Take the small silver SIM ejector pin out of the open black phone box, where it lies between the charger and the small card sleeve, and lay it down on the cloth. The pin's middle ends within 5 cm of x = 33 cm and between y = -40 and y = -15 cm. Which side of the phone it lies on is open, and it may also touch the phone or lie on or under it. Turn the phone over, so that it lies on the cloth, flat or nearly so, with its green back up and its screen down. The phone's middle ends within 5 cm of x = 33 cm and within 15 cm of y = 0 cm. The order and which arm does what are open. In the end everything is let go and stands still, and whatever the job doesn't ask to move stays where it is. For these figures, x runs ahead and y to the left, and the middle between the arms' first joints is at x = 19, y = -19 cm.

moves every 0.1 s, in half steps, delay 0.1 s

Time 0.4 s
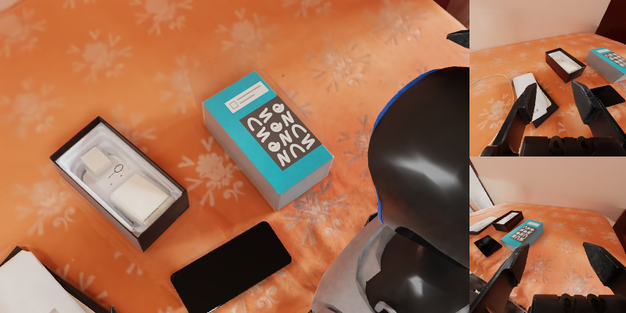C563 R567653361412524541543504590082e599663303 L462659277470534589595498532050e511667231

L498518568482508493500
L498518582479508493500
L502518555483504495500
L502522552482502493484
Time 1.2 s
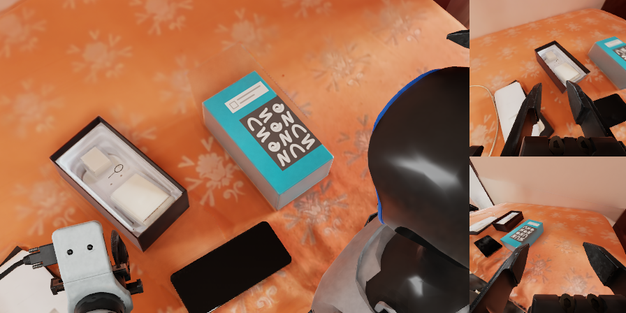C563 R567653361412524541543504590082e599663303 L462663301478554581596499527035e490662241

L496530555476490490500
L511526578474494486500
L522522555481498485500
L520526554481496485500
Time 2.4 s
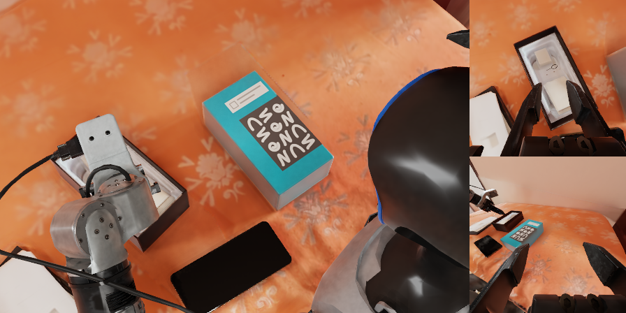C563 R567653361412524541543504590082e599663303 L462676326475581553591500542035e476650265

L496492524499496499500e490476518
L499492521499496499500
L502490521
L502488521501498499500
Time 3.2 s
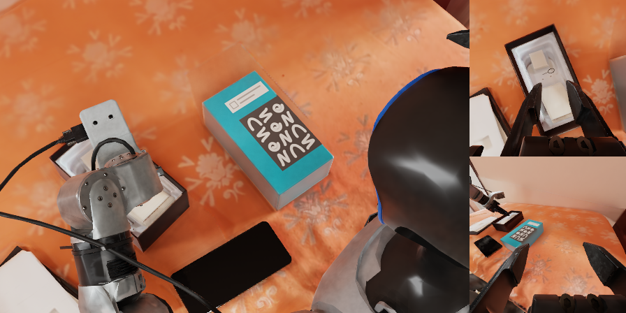C563 R567653361412524541543504590082e599663303 L463679331476585547589500546034e475648271

L496480513
L496480513506500503500
L496478513507500501500
L497480514507500501500
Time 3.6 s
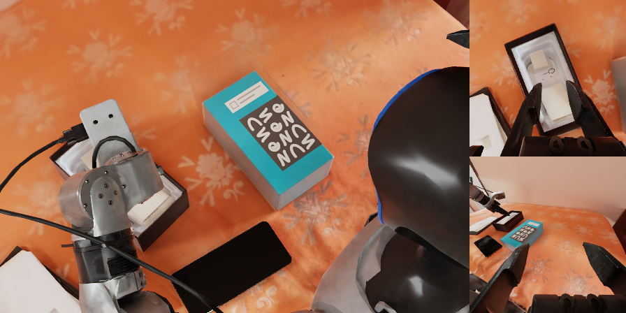C563 R567653361412524541543504590082e599663303 L462679331475585546589501546034e476647271

L499484510
L497490506
L497494503
L499496501
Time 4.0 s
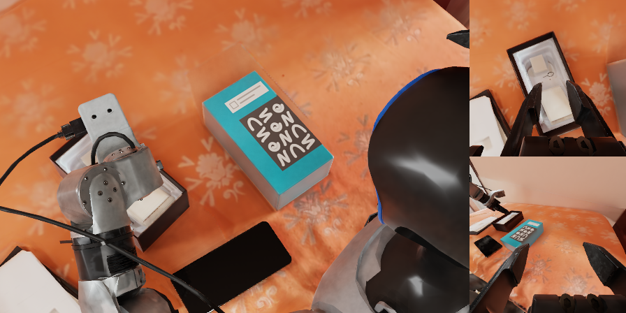C563 R567653361412524541543504590082e599663303 L462677332474584548589500547034e475647272

hold
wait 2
L494508503489488494500
L490516504479478487500
L493528504472470480500
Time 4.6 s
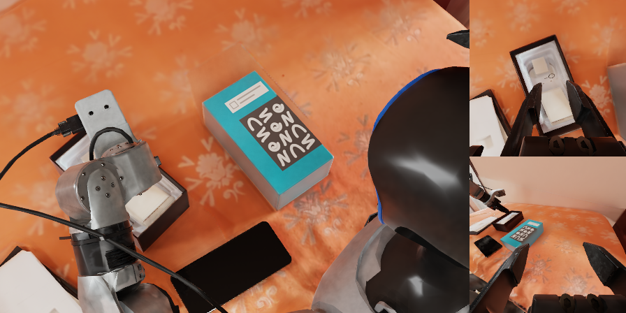C563 R567653361412524541543504590082e599663303 L461676333473585545587501550034e476646274

L490534499469468480500
L490538499467470482500
L490538496469474483500
L490536493476480487500e522470549
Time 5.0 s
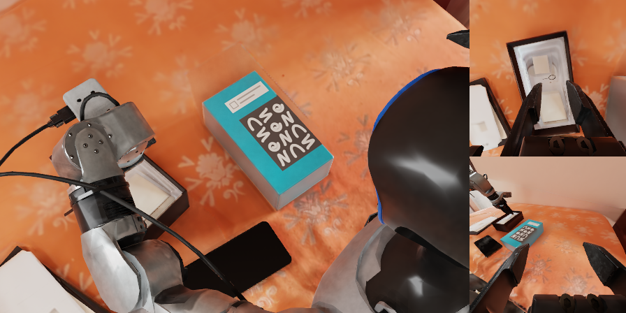C563 R567653361412524541543504590082e599663303 L460680336477594527577500564034e478640284

L491532489483488492500e517478534
L494526489487496493500
L493518493491498497500
L496520493490500499500
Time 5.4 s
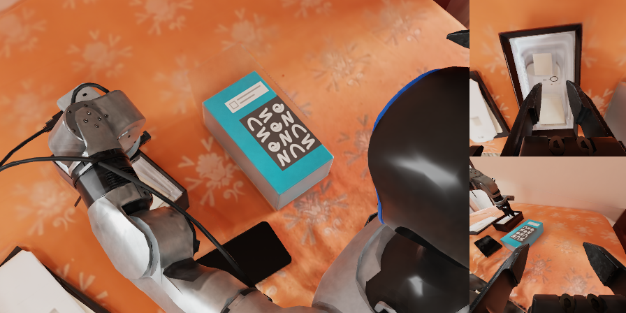C563 R567653361412524541543504590082e599663303 L459684336482597517571501570034e481635291

L496518496492502500500
L493516493492500500500
L490516490492500500500
L490514490492500500500
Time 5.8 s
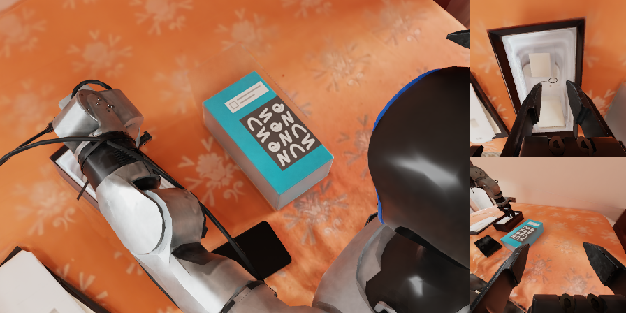C563 R567653361412524541543504590082e599663303 L459686336485598515572500570034e483630295

L490508490493500501500
L487506490493500504500
L489502492493500504500
L490500496496500504500
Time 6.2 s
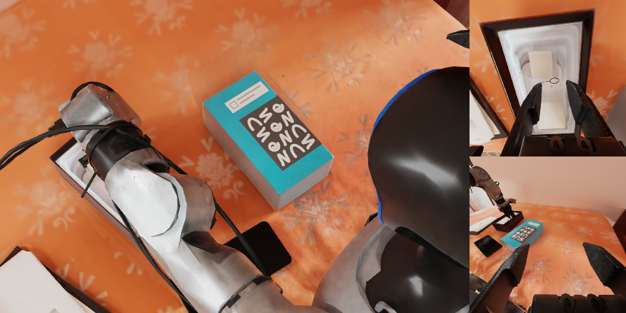C563 R567653361412524541543504590082e599663303 L459688335486598514571500570034e486628298

L491498497
L491498497496502504500
L494498497
L496498499
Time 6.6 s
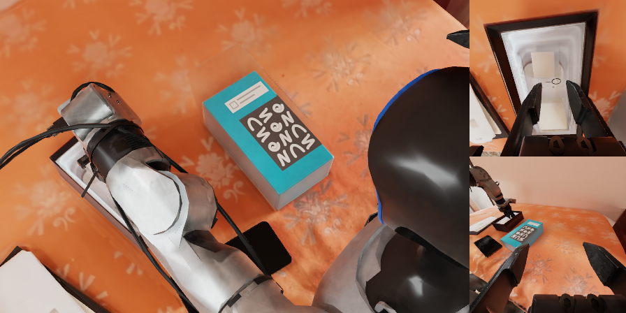C563 R567653361412524541543504590082e599663303 L459688335485598513571502570034e486628298

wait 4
L501502499
L500506497
L500508497
L500510497
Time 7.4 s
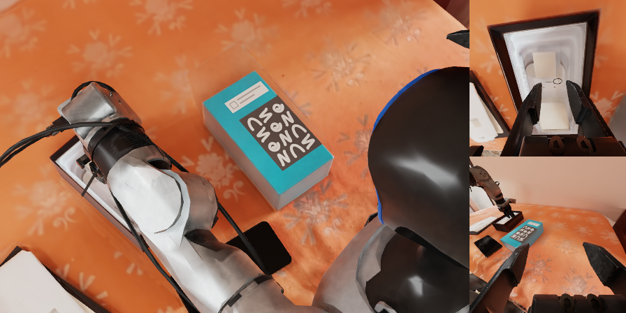C563 R567653361412524541543504590082e599663303 L458688335484598512572503570034e486628298

L499508499
L500506500
L500504500
L500504500
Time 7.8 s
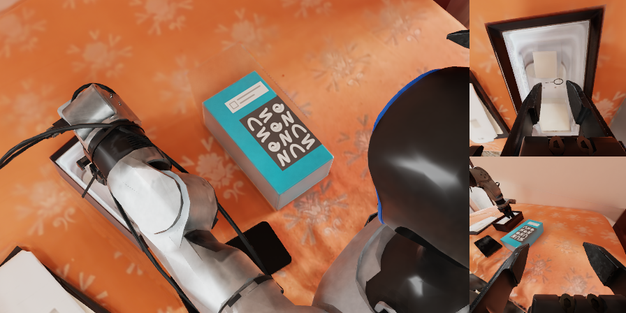C563 R567653361412524541543504590082e599663303 L458688334484598512572503570034e486628298

L500504500
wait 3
L500502500500500500495
L500502500500500500495
L500502497500500500492
L500502497500500500492
L500502497500500500493
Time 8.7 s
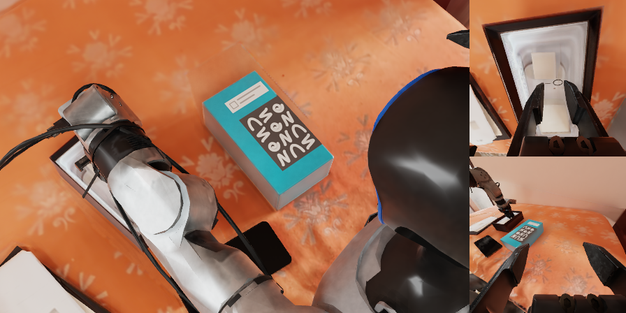C563 R567653361412524541543504590082e599663303 L458689335484598513572502570027e486629298

L500502497500500500494
L500502497500498500495
L500500497500498500506
hold
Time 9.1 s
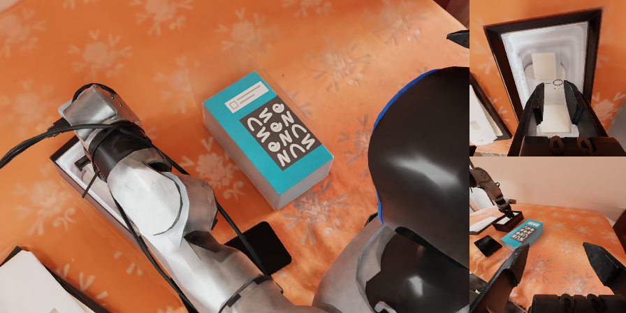C563 R567653361412524541543504590082e599663303 L458689335484598513572503569027e486629298

hold
L501494499
L501488499
L503488500
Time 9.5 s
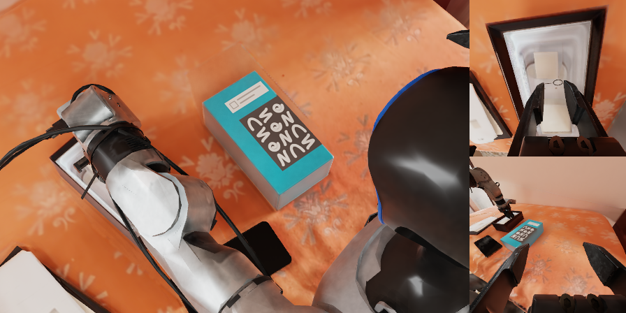C563 R567653361412524541543504590082e599663303 L458689334484598512571503570027e486629297

L504488507
L504490510e507492507
L503490511e510490510
L503492511e513486513
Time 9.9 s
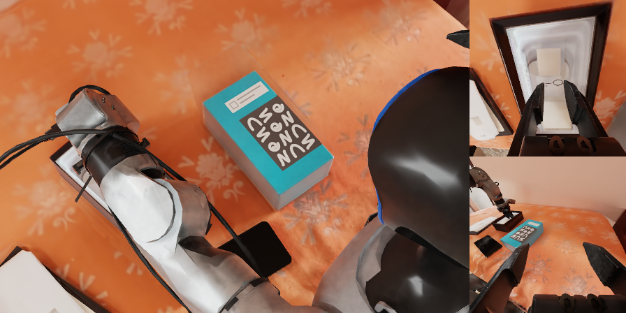C563 R567653361412524541543504590082e599663303 L458688333484598511571504570027e484629296

L503494511e517486517
L501494507e519484518
L500494503e520484520
Le520488520
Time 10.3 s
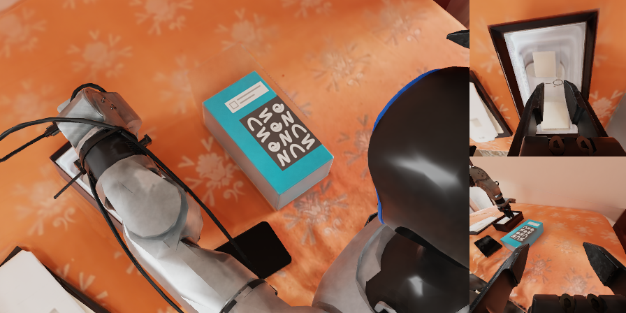C563 R567653361412524541543504590082e599663303 L458687335484598513572502569027e484629295

Le520488520
Le520488520
Le521488521
Le521488521
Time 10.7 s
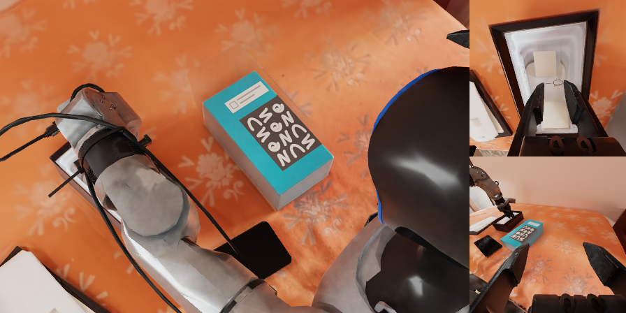C563 R567653361412524541543504590082e599663303 L458687334484598513572503570027e484629295

Le521490521
Le521490521
Le521490521
L501482499509510508500
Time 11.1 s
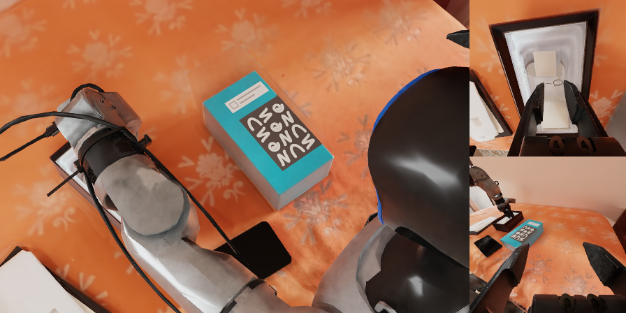C563 R567653361412524541543504590082e599663303 L458687334484598513572503570027e483630294

L506466497519518518500
L513450513533530521500
L519440530540536519500
L513450518537536517500
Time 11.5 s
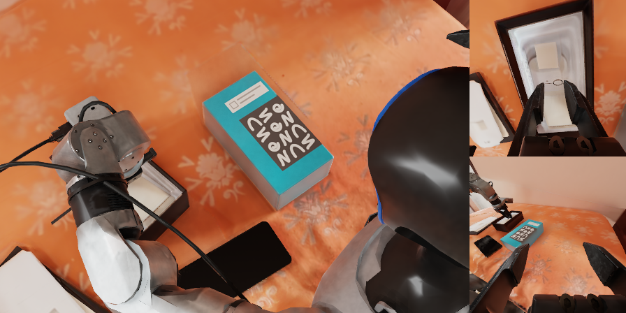C563 R567653361412524541543504590082e599663303 L459685332478595522579504562027e476638282

L518466510534538514500e492534451
L526470508533538512500e497536452
L523468505533536512500
L542466502533538512500
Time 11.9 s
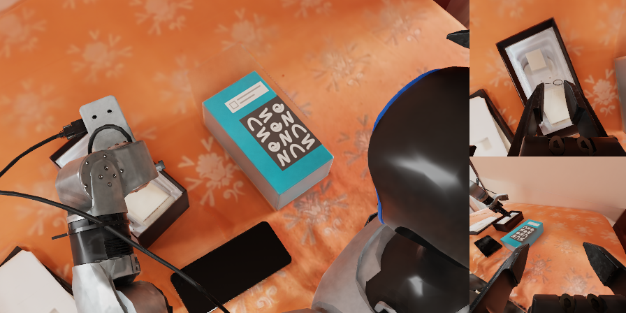C563 R567653361412524541543504590082e599663303 L463681332479587544590500543027e474643273

L565472497530538510500
L551476500523526505500
L551478500518522504500
L559484494517522503500
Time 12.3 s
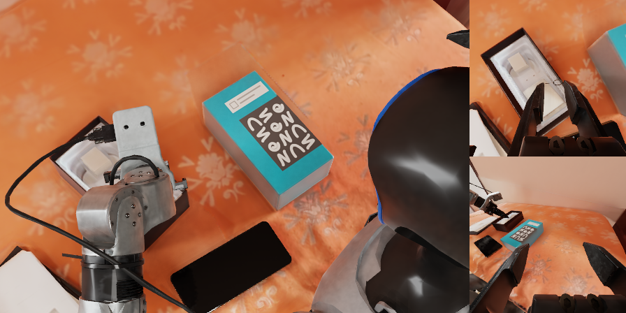C563 R567653361412524541543504590082e599663303 L472678331486580559597500523027e474647265

L575486489516526501500
L578488487516528501500
L580492484513530501500
L569496484510528501500
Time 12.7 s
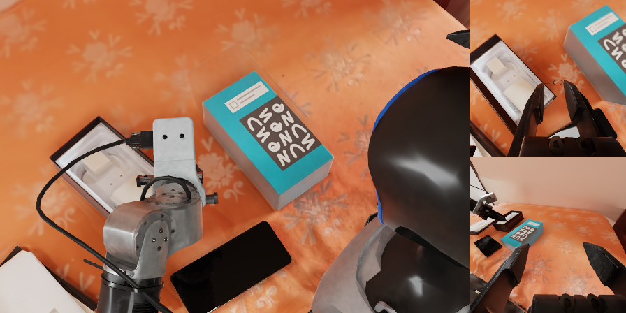C563 R567653361412524541543504590082e599663303 L485677328496575565600500506027e475650261

L566500481508530500500
L570508477506532500500
L558510478504528501500
L558512478501530501500
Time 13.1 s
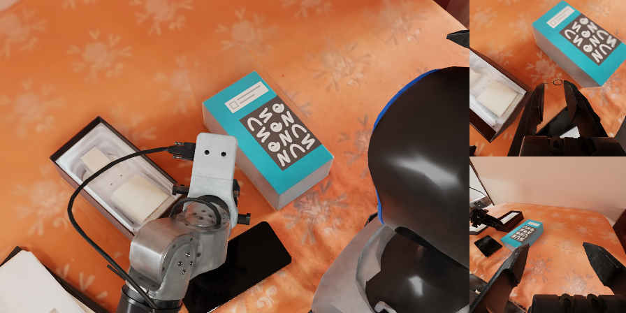C563 R567653361412524541543504590082e599663303 L498678325510573568599499487027e477652258

L565518474499534501500
L555516478499526501500
L558518475499528501500e501502496
L565522471497532500500e500502497
